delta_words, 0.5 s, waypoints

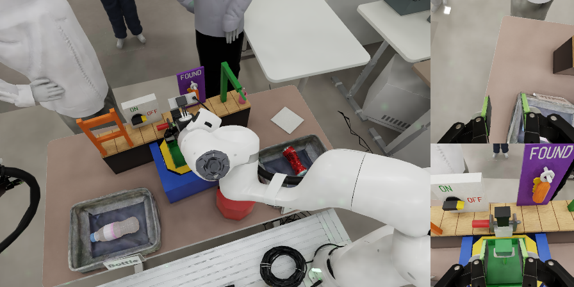R -108 687 471, -31 61 73, 92 0 39, 45. L -553 652 252, -29 85 45, 84 0 55, 42. Camera 988, 0 86 50, 100 0 0

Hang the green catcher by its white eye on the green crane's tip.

R left 1 down 1 away 2 tipaway 0 close 43 L right 0 ccw 1 tipleft 1 open 1
